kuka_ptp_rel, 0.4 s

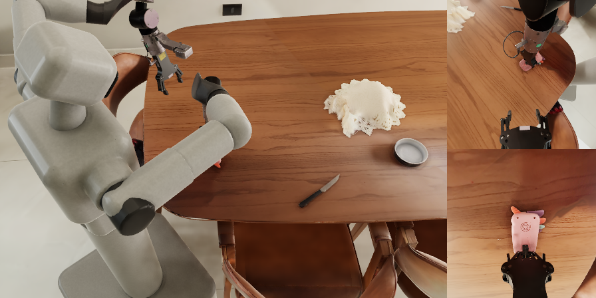R joints 88 -5 -121 -60 -51 -58 20, 421 62 31, 1 4 -100, -76 65 2, 0. L joints -112 67 126 -100 -44 32 -54, 404 264 157, 8 -33 -94, -97 -25 0, 70. Camera -85 -644 1162, 37 46 -81, 78 -62 0

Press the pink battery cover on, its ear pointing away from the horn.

R: PTP_REL {A1 0.04, A2 -0.40, A3 0.12, A4 0.71, A5 -0.13, A6 -0.45, A7 -0.31}
L: GRIP(70.6)
